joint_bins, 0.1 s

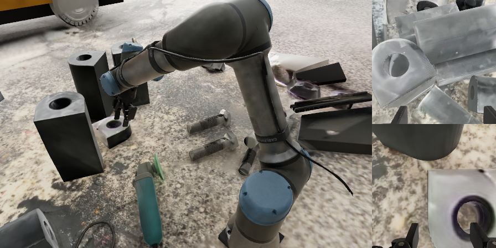R joints -84 -120 -93 -56 110 -85, 651 -361 90, 1 37 -93, 100 0 1, 63. L joints -45 -55 -111 -86 73 41, 368 455 415, 44 0 -90, 2 -100 1, 88. Camera -113 -16 713, 57 -54 -63, -69 -72 0

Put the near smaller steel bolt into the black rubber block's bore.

121 139 115 129 124 127 185 128 128 128 128 128 128 255
